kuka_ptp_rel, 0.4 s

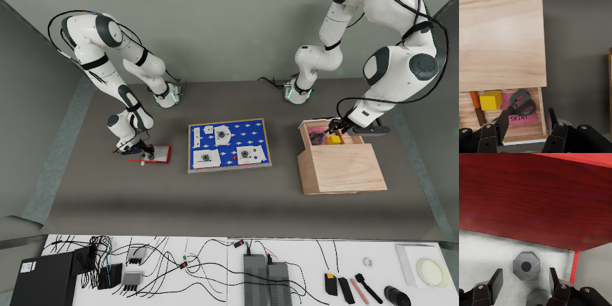R joints -11 13 5 -149 16 173 -30, 485 -581 47, 20 4 -98, 15 -99 -1, 60. L joints -20 -12 16 -115 3 103 -4, 501 504 397, 0 0 -100, -1 -100 0, 53. Camera 833 38 1054, -33 -4 -94, 0 100 -4

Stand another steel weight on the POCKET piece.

R: PTP_REL {A1 0.13, A2 2.45, A3 0.15, A4 0.90, A5 0.51, A6 1.64, A7 -0.27}
R: GRIP(60.5)
L: PTP_REL {A1 -0.02, A2 -0.07, A3 0.01, A4 0.01, A5 -0.01, A6 -0.17, A7 0.19}
L: GRIP(52.1)
